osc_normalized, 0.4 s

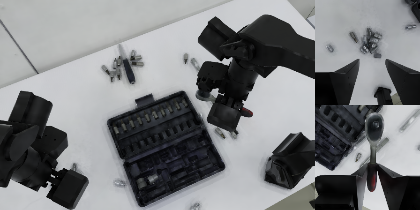R 187 -254 92, -2 -1 -100, 63 -78 -1, 16. L 190 182 101, -1 1 -100, -76 -65 0, 50. Camera -5 26 703, 39 -18 -90, -43 -90 0

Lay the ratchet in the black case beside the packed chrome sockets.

[-0.004, 0.600, -0.093, 0.001, 0.003, 0.753, 1.00, 0.000, 0.000, 0.000, 0.000, 0.000, 0.000, -0.15]
